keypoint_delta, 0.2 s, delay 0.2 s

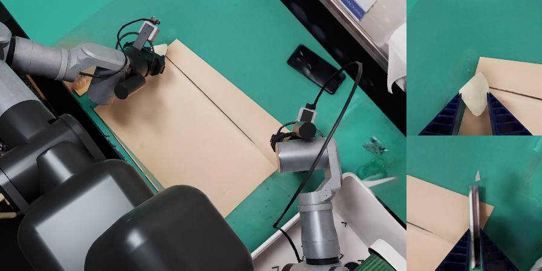R 243 1097 162, 10 96 28, 94 0 -33, 17. L -136 1099 439, 32 77 55, 86 1 -51, 41. Camera 1149, 0 98 17, 100 0 0

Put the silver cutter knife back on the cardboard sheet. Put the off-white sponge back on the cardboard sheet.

R415516487508499496486499505 L530526440499500499507502495
